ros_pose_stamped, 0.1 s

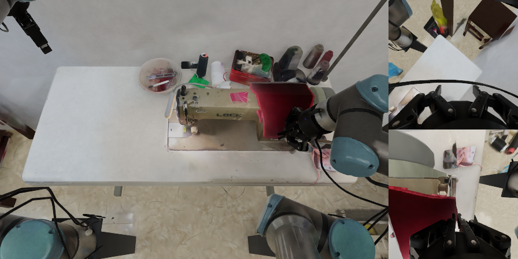R 301 -277 176, 13 26 -96, -99 0 -13, 9. L 520 429 333, 0 0 -100, 77 64 0, 87. Camera 2 5 853, 43 -1 -90, 0 -100 1
right_pose: {position: {x: 0.3008, y: -0.2774, z: 0.1762}, orientation: {x: -0.706, y: 0.693, z: 0.045, w: 0.137}}
right_gripper: {position: 0.0088}
left_pose: {position: {x: 0.5198, y: 0.4292, z: 0.3327}, orientation: {x: -0.427, y: -0.904, z: 0.000, w: 0.001}}
left_gripper: {position: 0.0871}

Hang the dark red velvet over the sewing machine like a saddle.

right_pose: {position: {x: 0.3017, y: -0.2776, z: 0.1722}, orientation: {x: -0.706, y: 0.693, z: 0.045, w: 0.137}}
right_gripper: {position: 0.0000}
left_pose: {position: {x: 0.5198, y: 0.4292, z: 0.3327}, orientation: {x: -0.427, y: -0.904, z: 0.000, w: 0.002}}
left_gripper: {position: 0.0876}
